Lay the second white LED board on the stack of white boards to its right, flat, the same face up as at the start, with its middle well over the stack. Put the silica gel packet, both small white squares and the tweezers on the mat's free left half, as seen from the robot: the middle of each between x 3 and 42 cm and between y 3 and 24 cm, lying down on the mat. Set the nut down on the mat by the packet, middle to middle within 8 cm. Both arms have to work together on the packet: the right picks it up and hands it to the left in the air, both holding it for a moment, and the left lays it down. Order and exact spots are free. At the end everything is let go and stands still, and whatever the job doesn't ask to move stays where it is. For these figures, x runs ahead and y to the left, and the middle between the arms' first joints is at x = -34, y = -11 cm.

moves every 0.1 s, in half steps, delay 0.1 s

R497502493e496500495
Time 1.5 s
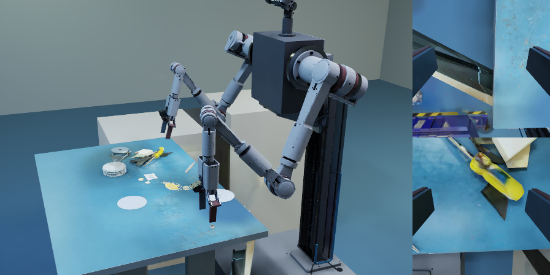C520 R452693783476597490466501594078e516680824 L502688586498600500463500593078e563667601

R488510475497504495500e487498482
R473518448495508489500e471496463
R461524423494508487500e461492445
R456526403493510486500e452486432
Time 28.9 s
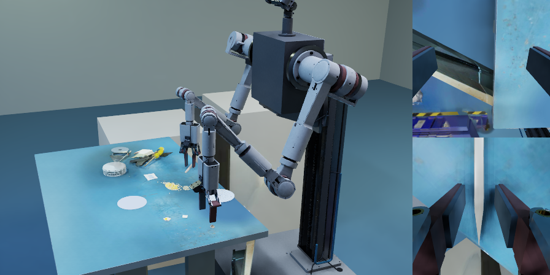C520 R483715752500600500407499536028e533685800 L502688585498600500463500593078e563667601

R500510500
R500506500
R501506502
R500504500500500500479
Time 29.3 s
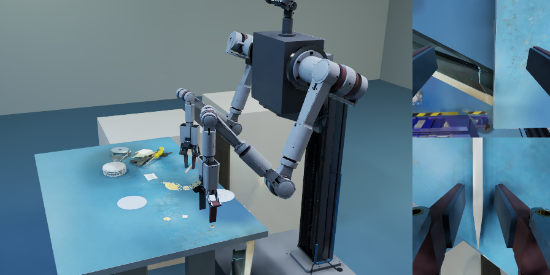C520 R483716752499600500407499536028e534685800 L502688585498600500463500593078e563667601

R500500500500500500479
R502498499500498500487
R502500499
hold
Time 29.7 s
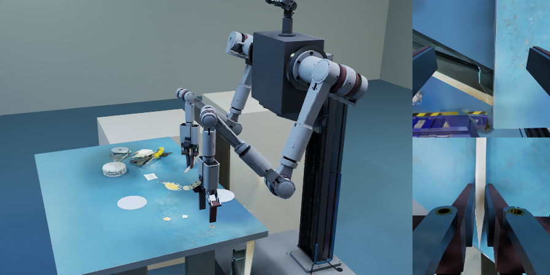C520 R483716752500600500406500535008e534685800 L502688585498600500463500593078e563667601

hold
R500496500
R500492500
R500486500
R499480498
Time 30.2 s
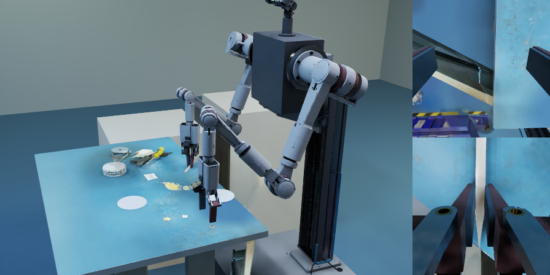C520 R483715752500600500406500535008e533685800 L502688585498600500463500593078e563667601

R499476498
R499472498
R497476499
R497488499e484498503
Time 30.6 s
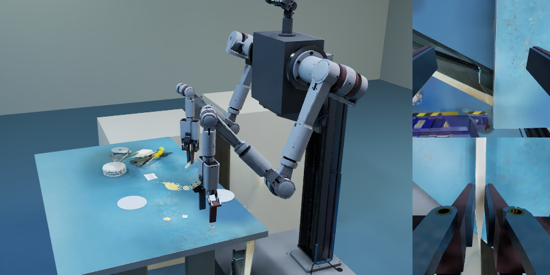C520 R483710752500600501406500535008e531685798 L502688585498600500463500593078e563667601

Re490500507
hold
hold
hold
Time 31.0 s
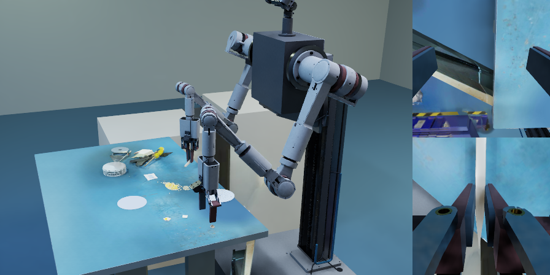C520 R483709752500600500406500535008e528684798 L502688585498600500463500593078e563667601

R498502490e496498495
R494504465496500497500e488496484
R492504433491498495500e478492468
R490504400490496494500e470486455
R491504374489496490500e461480441
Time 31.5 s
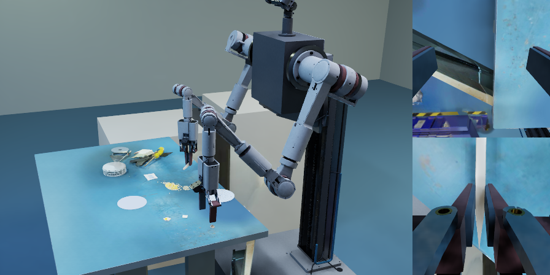C520 R481709742502600496406503535008e525683794 L502688585498600500463500593078e563667601

R497500353486496489500e457474432
R505498338486498489500e455466424
R517496335490498487500e455458419
R527490332491500486500e451450415
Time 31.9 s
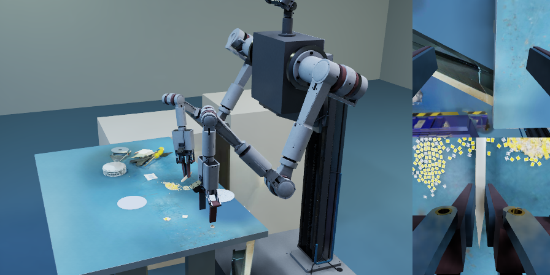C520 R482710709511598486406515532008e516676779 L502688585498600500463500593078e563667601

R534488338493502486500e455444415
R538490351498504486500e459438418
R542490365501506488500e465436421
R539494386504510489500e472436427
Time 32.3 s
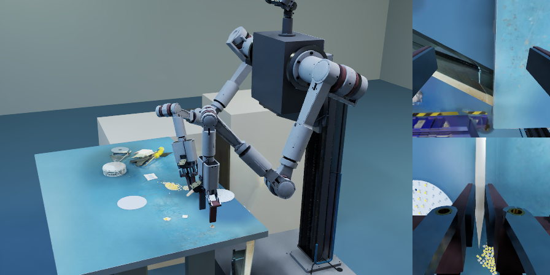C520 R489708675521596482410526535008e508665762 L502688585498600500463500593078e563667601

R534494404505512491500e478438435
R528498418506512493500e483442441
R519502438506512495500e488446451
R513500452505512497500e491456462
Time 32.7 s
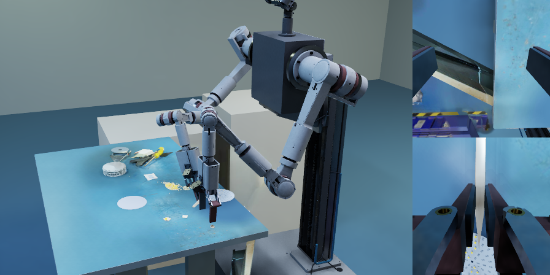C520 R496708656526595482415531543008e503653750 L502688585498600500463500593078e563667601

R507502468505510497500e493466472
R503502483504504498500e497480484
R500500496e499492494
hold
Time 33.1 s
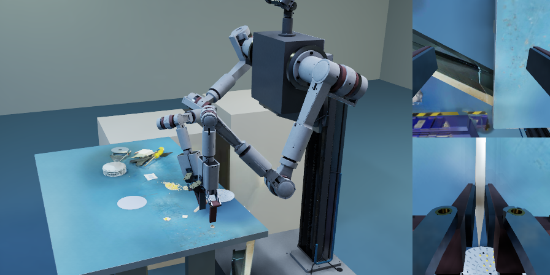C520 R498708649527595484419531549008e502646743 L502688585498600500463500593078e563667601

hold
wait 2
R500510500
R500520500
R500520500
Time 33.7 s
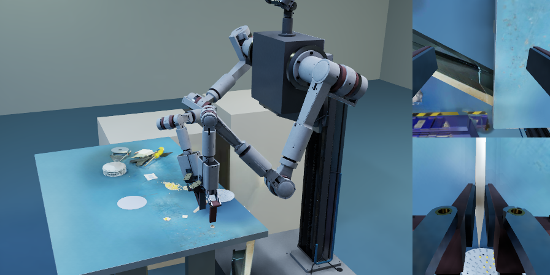C520 R498709648527595484419531549008e502646743 L502688585498600500463500593078e563667601

R500518500
R500518500
R501514502
R501512502
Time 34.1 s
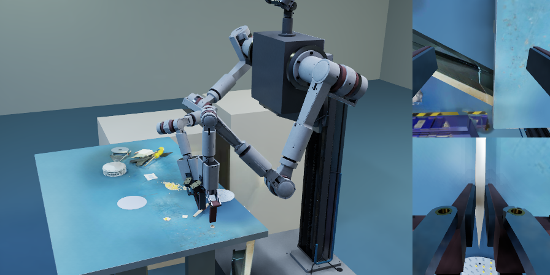C520 R498713648527595484419531549008e502647744 L502688585498600500463500593078e563667601

R500508500
R500504500
R500502500500500500517
R500500500500500500517
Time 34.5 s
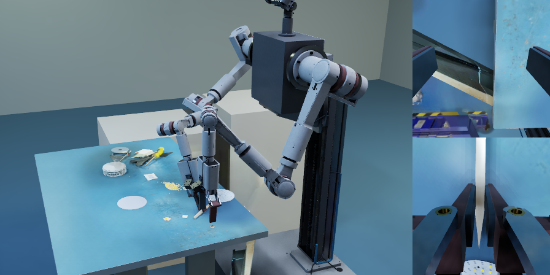C520 R498714648527595484419531549010e503647744 L502688585498600500463500593078e563667601

R500500500500500500512
hold
hold
hold
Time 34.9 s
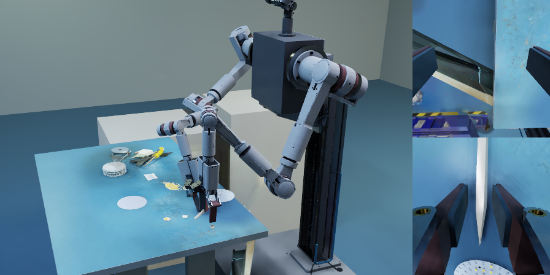C520 R498714648527595484419532549023e503647744 L502688585498600500463500593078e563667601

hold
R500494500
R500486500
R500480500500500500525e484492503
R502474499500502500525e484492503
R499474498501500502516
R499486498
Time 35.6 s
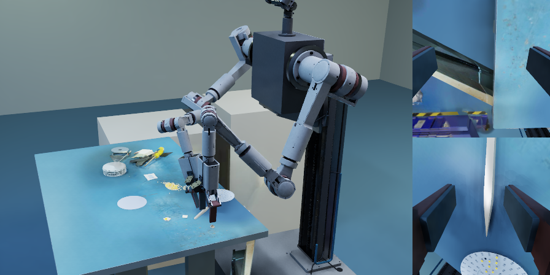C520 R499710648527595484419532550046e501646744 L502688585498600500463500593078e563667601

R499496498
hold
hold
R495500504498502501500e499506507
R481500511497504504500e498518519
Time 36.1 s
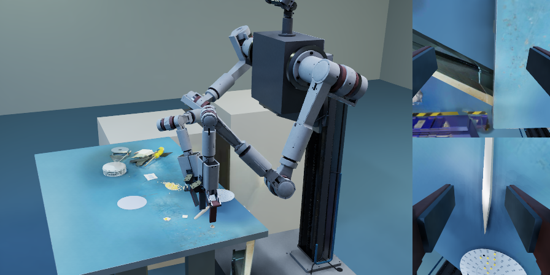C520 R498709648527595484419531549047e500646744 L502688585498600500463500593078e563667601

R462502522496508506500e498530529
R440504537493514508500e498544547
R419508558492518511500e500556562
R401510580493524514500e504562573
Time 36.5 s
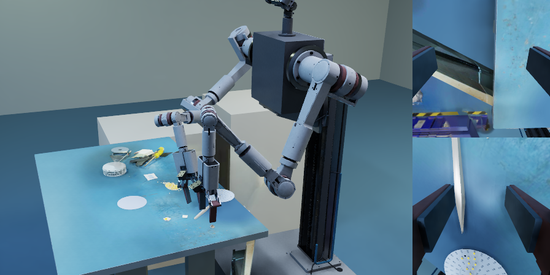C520 R488709654519596478421528554047e500653752 L502688585498600500463500593078e563667601

R386510600495530518500e509564584
R376510625497534521500e514564591
R375510648500538524500e521562596
R385506663502538523500e525556594
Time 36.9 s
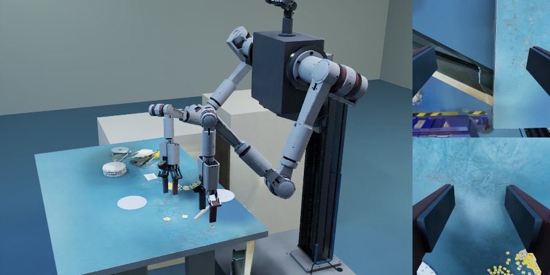C520 R463711678499596473432518571047e502666769 L502688585498600500463500593078e563667601

R395502671504538522500e528548591
R414498665508534521500e528538582
R434494646509530518500e524528568
R454492613507522514500e520520552
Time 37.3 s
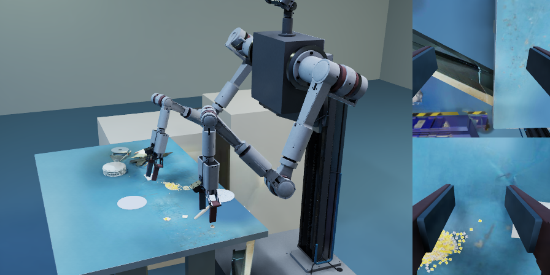C520 R441710713476595481451505587047e508676787 L502688585498600500463500593078e563667601

R477496568504512509500e514512533
R492498526502506504500e507506514
R498500505
hold
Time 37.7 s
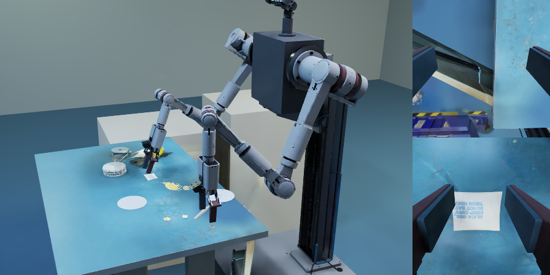C520 R436709726469594486459500591047e510678793 L502688585498600500463500593078e563667601

hold
hold
R493508494500500500474
R488518488500500500474
R488520488500500500483
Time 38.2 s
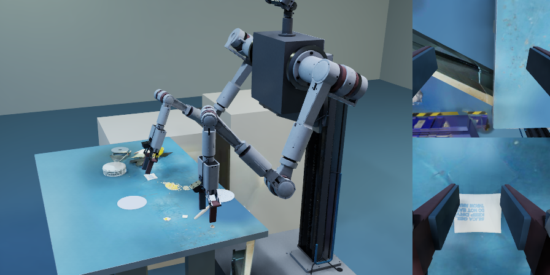C520 R435710725469594486459500591031e510678793 L502688585498600500463500593078e563667601

R488520488
R487518491
R493514494
R499510498
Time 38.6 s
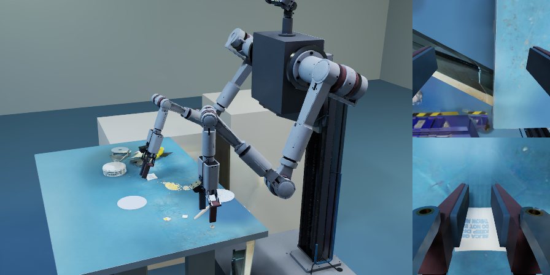C520 R433714723469594486459500591021e510678792 L502688585498600500463500593078e563667601

R500510500
R500510500
R512506506
R523502511
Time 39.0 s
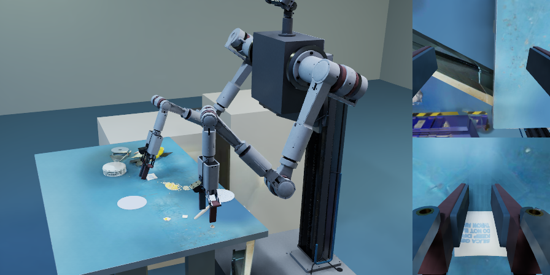C520 R432715722468594486459500591021e510678792 L502688585498600500463500593078e563667601

R525504510
R526504512
R524502513499504498500
R527502514499508498500
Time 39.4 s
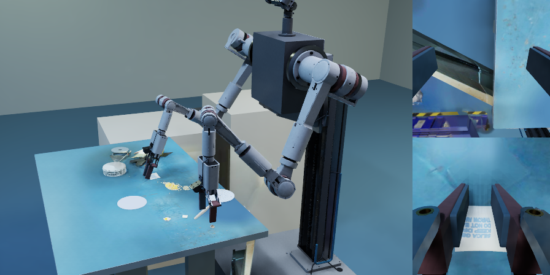C520 R437715724467593486460500591021e514680795 L502688585498600500463500593078e563667601

R527502514500508500500
R526502512500508500500
R528502513502506499500
R526502512500506500500
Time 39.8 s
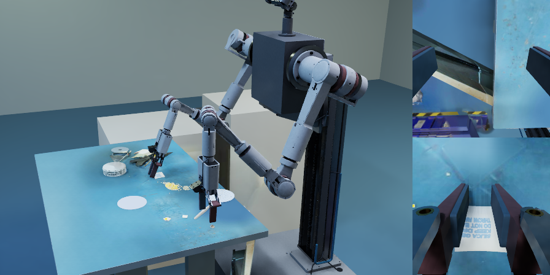C520 R442715727466593487465500594021e518681796 L502688585498600500463500593078e563667601

R520502508
R521502508499506498500
R524502509502508499500
R529504510502508499500
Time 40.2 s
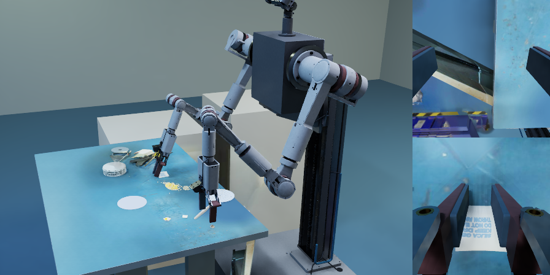C520 R446715730466593489469500595021e522683797 L502688585498600500463500593078e563667601

R528502509500506500500
R527502510500506500500
R529502510499506498500
R531502510499506498500
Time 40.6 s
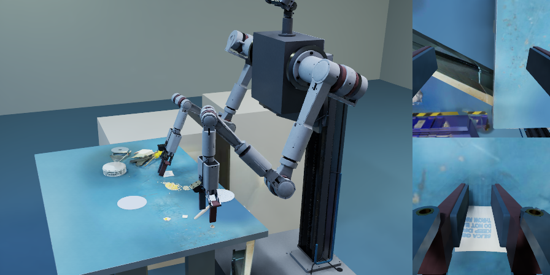C520 R451715732465593491474500597021e526684798 L502688585498600500463500593078e563667601

R521504508
R520502506500502500500
R528502507
R529504506
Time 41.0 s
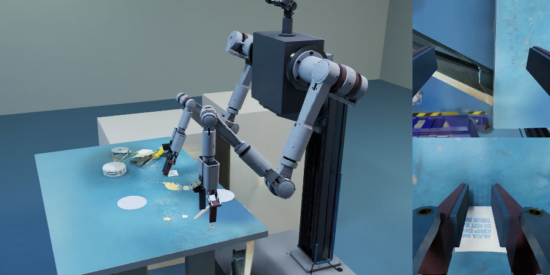C520 R456715733465593491477500597021e531685799 L502688585498600500463500593078e563667601

R529502506
R530502508502502499500
R530502508
R529502506
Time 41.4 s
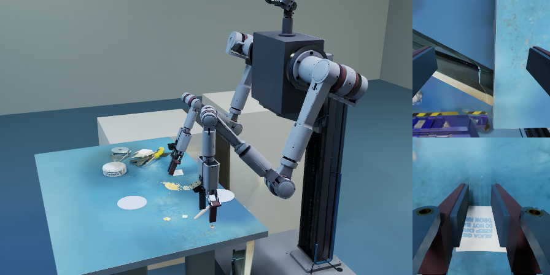C520 R462715735465593492478500597021e535686801 L502688585498600500463500593078e563667601

R517502503
R517502503
R525502506499500498500
R530502508
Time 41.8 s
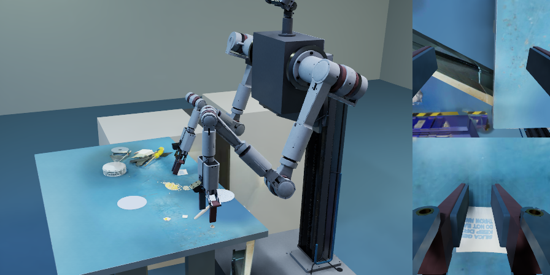C520 R467715736465593492477500597021e538686802 L502688585498600500463500593078e563667601

R530502508501500497500
R530502508
R527500505501498497500
R529502506
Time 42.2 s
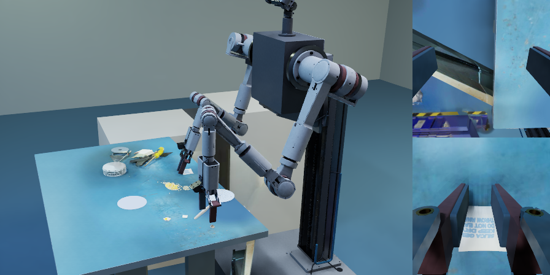C520 R472715737466594492477500597021e541686803 L502688585498600500463500593078e563667601

R517502503
R518502505501498493500
R528502507502496490500
R528502507502498490500
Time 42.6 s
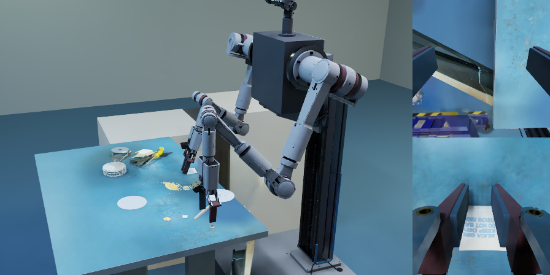C520 R477715738469595492475500597021e543686804 L502688585498600500463500593078e563667601

R527502505504498489500
R529502506504496489500
R529502506501496488500
R520502504501498493500
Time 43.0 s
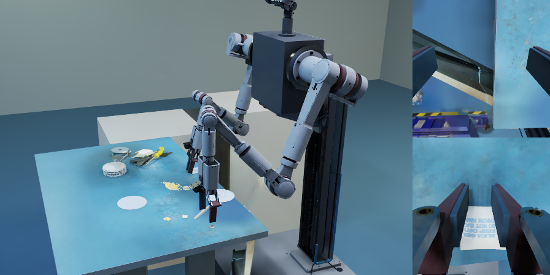C520 R483715740477597494472500596021e543686803 L502688585498600500463500593078e563667601

R522502505503492492500
R529502504504486489500
R529504506504486489500
R512500501502492495500
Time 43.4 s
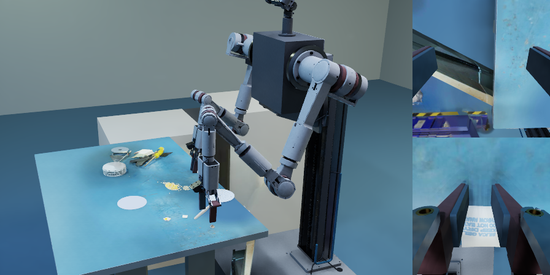C520 R487715740483598494466500594021e542686802 L502688585498600500463500593078e563667601

R500500500500500500500
R500500500500500500500
R516504501502494495500
R504502500
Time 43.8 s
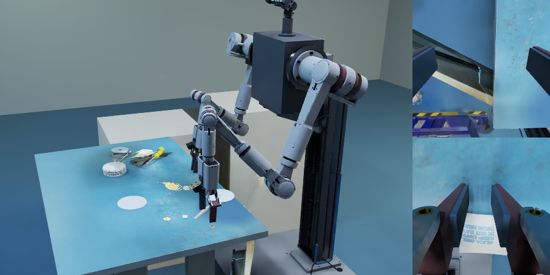C520 R488716741484599495464500593021e542686802 L502688585498600500463500593078e563667601

hold
hold
R507502501
R514502502501498497500
R504500500
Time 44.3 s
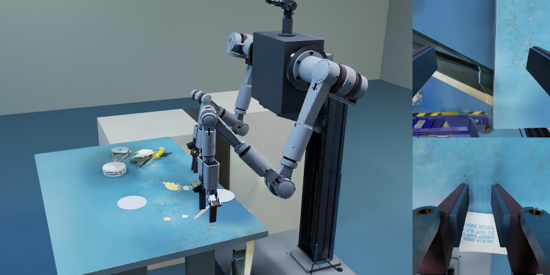C520 R489716741485599495463499593021e542686802 L502688585498600500463500593078e563667601

R494500496
R495490498
R497480499
R510486502503500492525
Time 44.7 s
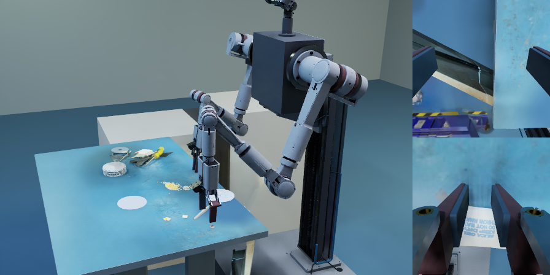C520 R490715741487599496463499593021e541686801 L502688585498600500463500593078e563667601

R521496508505498487525
R521500508505498487516
R520502510507498486500
R516500506504498489500
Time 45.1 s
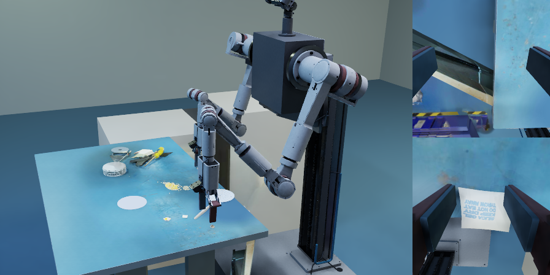C520 R494714742496600499462499592045e539686798 L502688585498600500463500593078e563667601

R513498505501500497525
R514498507500500500525
R516498506500500500517
R513498505
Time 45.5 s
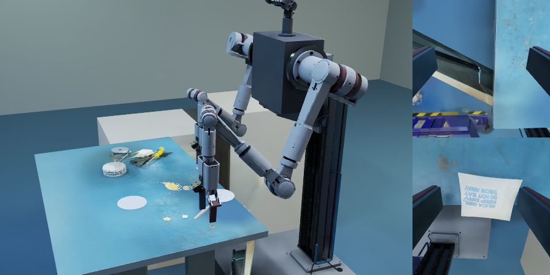C520 R497714743500600500461500592068e539686798 L502688585498600500463500593078e563667601

R512500506
R511500504
R511500504e495500509
R509500505e494500510
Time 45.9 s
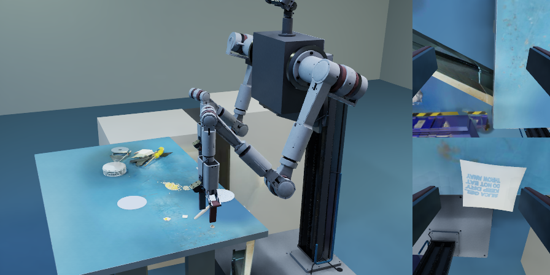C520 R500713744500600500461500592069e541686798 L502688585498600500463500593078e563667601

R507498506
R508498503
R505500502
R505500502
